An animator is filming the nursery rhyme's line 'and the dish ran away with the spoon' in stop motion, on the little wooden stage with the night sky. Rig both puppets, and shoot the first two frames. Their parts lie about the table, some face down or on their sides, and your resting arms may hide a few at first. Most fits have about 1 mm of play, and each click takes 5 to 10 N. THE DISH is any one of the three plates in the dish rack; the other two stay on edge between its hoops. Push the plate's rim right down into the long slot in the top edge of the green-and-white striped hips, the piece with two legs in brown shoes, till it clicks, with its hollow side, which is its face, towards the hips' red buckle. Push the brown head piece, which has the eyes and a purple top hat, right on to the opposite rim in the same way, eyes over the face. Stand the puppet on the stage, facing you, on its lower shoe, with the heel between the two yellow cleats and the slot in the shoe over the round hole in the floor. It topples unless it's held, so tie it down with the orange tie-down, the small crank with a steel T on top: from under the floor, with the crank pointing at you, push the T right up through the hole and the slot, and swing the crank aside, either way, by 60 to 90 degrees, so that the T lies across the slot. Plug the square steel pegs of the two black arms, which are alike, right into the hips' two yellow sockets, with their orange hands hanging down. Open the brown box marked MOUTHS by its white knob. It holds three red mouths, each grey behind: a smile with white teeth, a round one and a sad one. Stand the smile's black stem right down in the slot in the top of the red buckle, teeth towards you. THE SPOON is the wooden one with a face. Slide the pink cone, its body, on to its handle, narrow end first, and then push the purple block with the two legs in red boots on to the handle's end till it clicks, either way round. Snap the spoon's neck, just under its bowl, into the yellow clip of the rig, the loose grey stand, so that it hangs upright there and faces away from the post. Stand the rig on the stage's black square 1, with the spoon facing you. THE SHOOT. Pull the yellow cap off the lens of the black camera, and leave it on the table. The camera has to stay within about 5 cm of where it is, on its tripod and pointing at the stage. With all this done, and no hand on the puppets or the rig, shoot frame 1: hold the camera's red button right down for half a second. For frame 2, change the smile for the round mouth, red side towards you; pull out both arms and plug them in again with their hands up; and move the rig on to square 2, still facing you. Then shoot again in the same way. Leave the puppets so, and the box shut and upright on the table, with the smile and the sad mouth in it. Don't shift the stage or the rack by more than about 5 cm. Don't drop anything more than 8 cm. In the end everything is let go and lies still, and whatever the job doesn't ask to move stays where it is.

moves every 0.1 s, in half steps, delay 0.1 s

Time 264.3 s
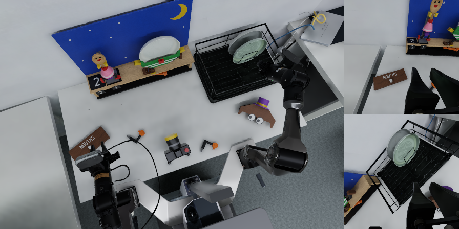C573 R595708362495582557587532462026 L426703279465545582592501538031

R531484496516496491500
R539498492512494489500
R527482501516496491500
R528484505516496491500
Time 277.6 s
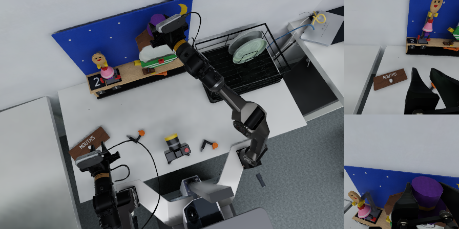C573 R482657383443516581582502557054 L426704279465545582592501538031

R503472492507500505490
R503472492507500505490
R505472493507500505490
R503474492507498505490
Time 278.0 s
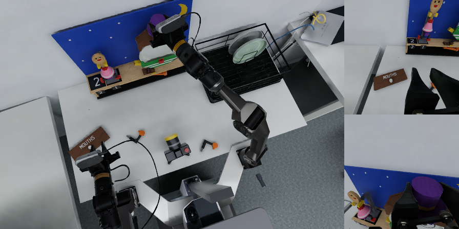C573 R482656383443515581582501557054 L426704279465545582592501538031

R503478492505498504490
R504484495
R503492497
hold
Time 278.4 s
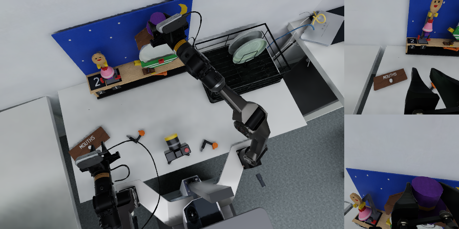C573 R482654382442512581581501558054 L426704279465545582592501538031

hold
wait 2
R499502496502502501490
R498502493504504501490
R498504493
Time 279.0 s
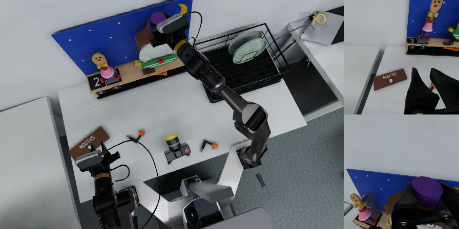C573 R482653382443511581582501557054 L426704279465545582592501538031

R499506497
R500510500
R500514500
R499516502
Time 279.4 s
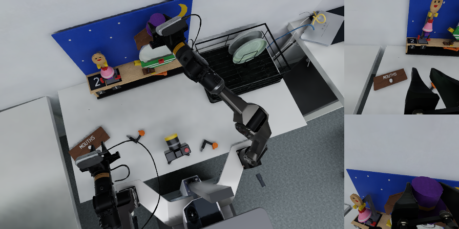C573 R482654381443510582582501557054 L426704279465545582592501538031

R499516502
R499518502
R499520502
R499522502
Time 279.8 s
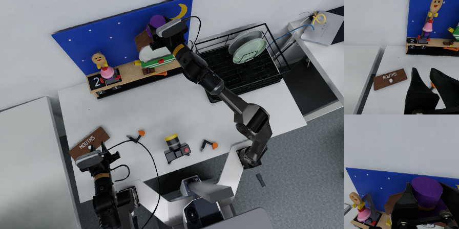C573 R482656381443510582582501557054 L426704279465545582592501538031

R499526504
R499526504
R499526504
R499526502
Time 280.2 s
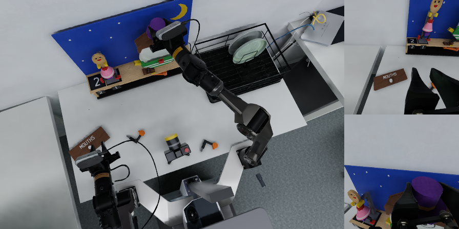C573 R481660381443509582582501557054 L426704279465545582592501538031

R499526502
R499526502
R501526504
R501526504
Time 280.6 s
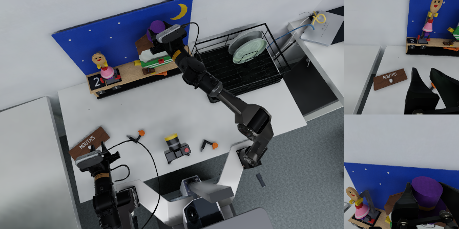C573 R481663381443509582582501557054 L426704279465545582592501538031

R501524503
R503520503
R502524505
R501528504
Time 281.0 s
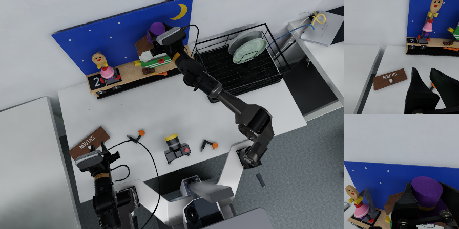C573 R481665381443508582582500557054 L426704279465545582592501538031

R500530506
R500530506494504498490
R500530506494504498490
R500530506495504496490
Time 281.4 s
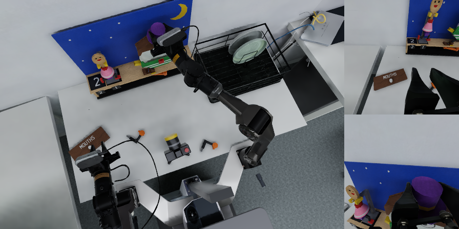C573 R481665381443506582582501558054 L426704279465545582592501538031

R501528509495504496490
R501528509495504496490
R501528509495504496490
R501528509495504496490
R502526507495504496490
R500522506495502496490
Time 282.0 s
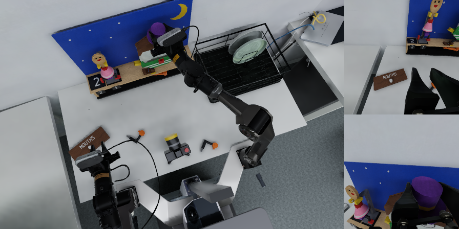C573 R481665381443506582582501557054 L426704279465545582592501538031

R500522506
R500520506
R499518504
R499516504
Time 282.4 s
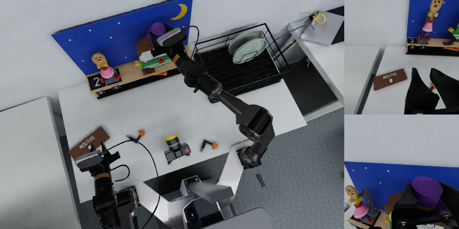C573 R481665381443507582582501557054 L426704279465545582592501538031

R499516504
R499516504
R499514504
R499510504
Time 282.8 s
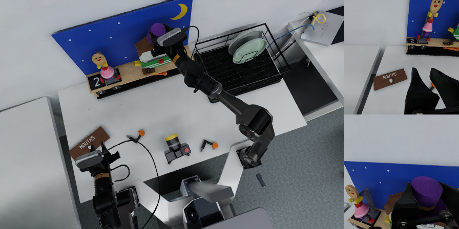C573 R481666381443507582582501557054 L426704279465545582592501538031

R499508504
R499508502
R499506502
R499504502
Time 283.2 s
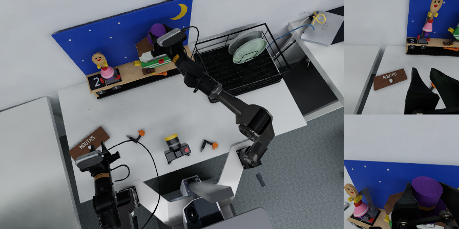C573 R481666381443508582582500557054 L426704279465545582592501538031

hold
hold
R499494497501500503523 L512522508487510502500
R498486493504498501523 L524546517476522502500
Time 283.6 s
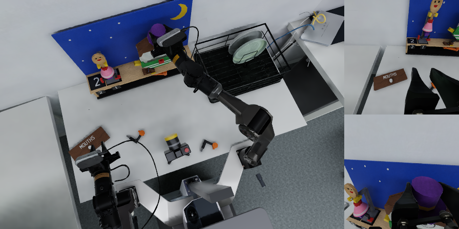C573 R481667381443508582582500557056 L427704279466546582593502538031

R516484474504498501519 L533566522465530503500
R533454448509498505500 L539574522461534501500
R554444436506500508500 L540576520460534499500
R566432434506502508500 L538574518462532499500
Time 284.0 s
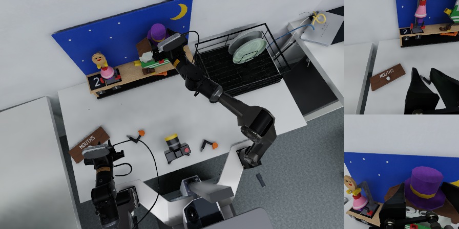C573 R484672377445513582583500556075 L431714283478560577597510521031

R555424447510500508500 L531554513473524499500
R565412455512502508500 L530548511475520500500
R577404457511502510500 L528546510475520500500
R590402455510504508500 L528552510472522501500
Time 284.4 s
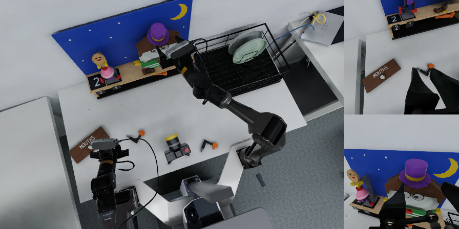C573 R493672371447516583584498554075 L436722286488571569599511506031

R596410457508506507500 L526550511471522503500
R604420464506508506500 L528548512473524503500
R607428467507508505500 L527546514474524502500
R604438469507508505500 L525544513474524502500
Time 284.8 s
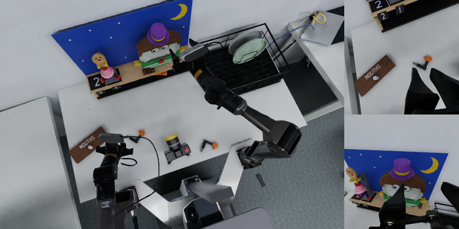C573 R507669366452520586587498549075 L440731288495581559599512493031

R602444468507506505500 L527544514474526502500
R600448467505506504500 L530544512474524502500
R571442474508504507500 L523528508483516500500
R567448471509504505500 L523530508481516500500
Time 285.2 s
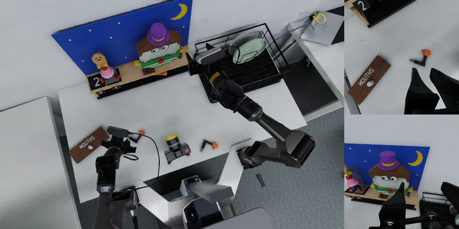C573 R521671363458526587589496545075 L444738290500588548597511479031

R575454467507504505500 L523532508478518501500
R589462463505506504500 L526542511474524502500
R567452471508502507500 L521530505483518500500
R562458469508502507500 L521530505483518500500
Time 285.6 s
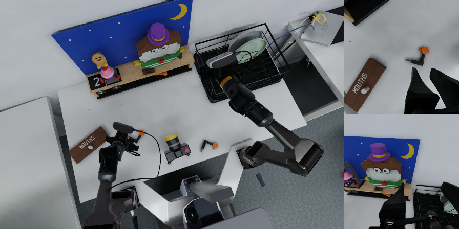C573 R532675360462532587591496541075 L446744292504593538595509469031

R565464466509502505500 L525532509479518499500
R576472459508504503500 L528540512475520500500
R558460467511502506500 L523528506481516500500
R554464466511502506500 L524530504481516500500
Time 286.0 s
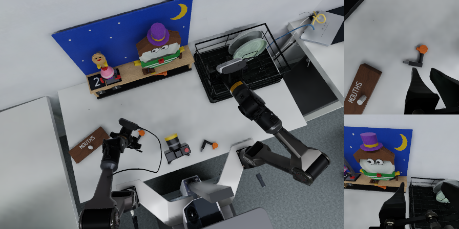C573 R541680355466538586592495539075 L449749294506596527591506460031

R557470463510502508500 L524534504478518501500
R566480455507502505500 L527542507474522502500
R550468467511502506500 L520530503481516500500
R545472463511500506500 L513514498489510500500
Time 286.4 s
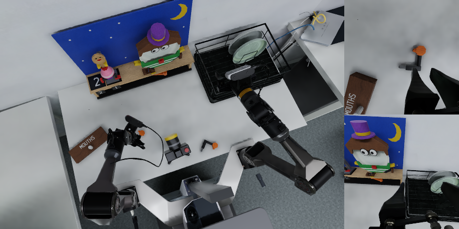C573 R550686350469543584593494537075 L452755295508598517588501452031

R548478460510502508500 L506502494494506500500
R554490453509502505500 L506500494
R540476465511500506500 L506500496
R536478464513500507500 L506500496
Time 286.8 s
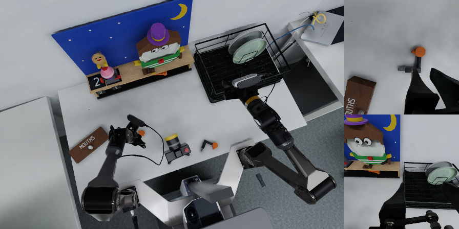C573 R557694344471549582593496536075 L453755296508598516587501450031

R535484459513500507500 L504500495
R539492454513502507500 L501500496
R531482466514500507500
R523476472514500507500
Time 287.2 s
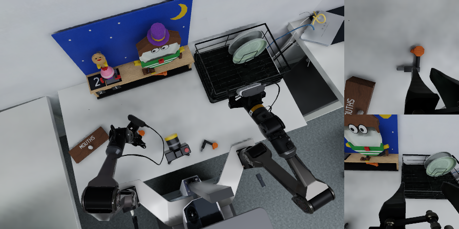C573 R563701337472552581594496535075 L453755295508599514586500449031

R517470476516500508500
R514470477518500508500
R515468482519502507500
R513464486519500507500
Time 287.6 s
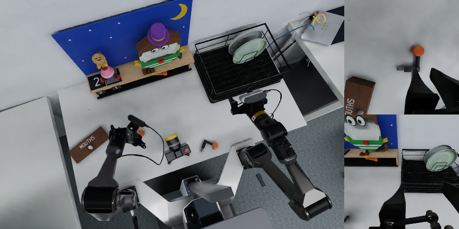C573 R565706333471554579594499535075 L453755295508599514586500449031

R510458489519500507500
R509456493521500507500
R507454492521500507500
R508454494521500507500
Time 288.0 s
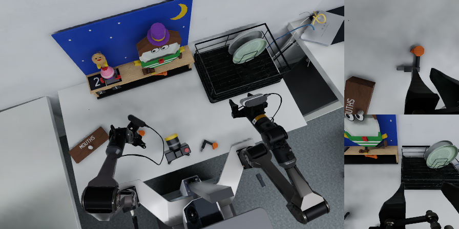C573 R566709331471555579594499535075 L453755295508599514586500449031

R508452494521500505500
R507450498521500505500
R504446499521500505500
R503442503521500505500
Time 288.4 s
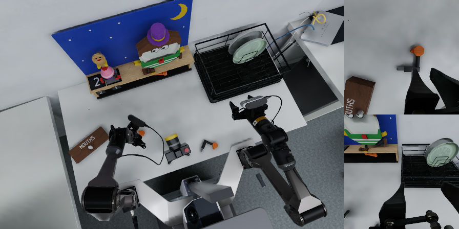C573 R567710330471555578594500535075 L453755295508599514586500449031

R503440503521502505500
R503440503521502505500
R503440503523502506500
R502446505520500505500
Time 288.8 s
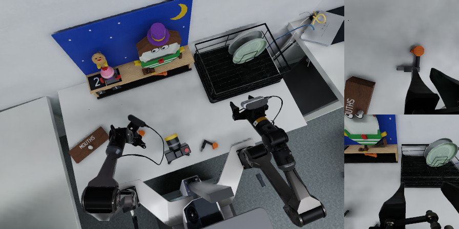C573 R567709330471554579594499534075 L453755295508599514586500449031

R500458506516500503500
R499472504510500501500
R499486502
R500496500
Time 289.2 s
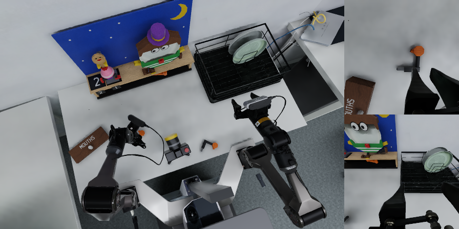C573 R567703330471547583594498534075 L453755295508599514586500449031

hold
hold
hold
hold
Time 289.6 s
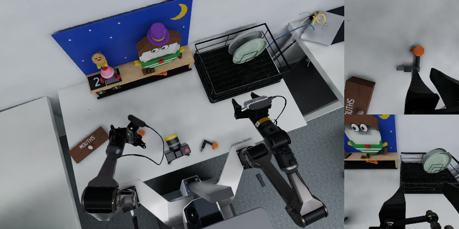C573 R567703330471547584594498534075 L453755295508599514586500449031

hold
hold
hold
hold
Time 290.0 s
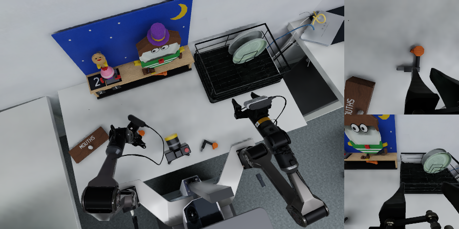C573 R567703330471546584594498534075 L453755295508599514586500449031

hold
hold
L503518503
L506534506
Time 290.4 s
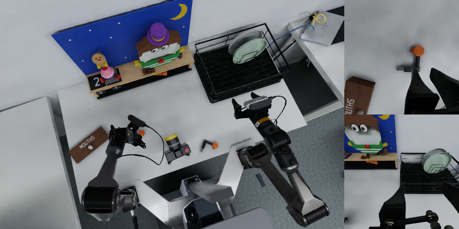C573 R567703330471546584594498534075 L453756295508599514586500449031

L506538506
L506536506
L505532504
L505530504
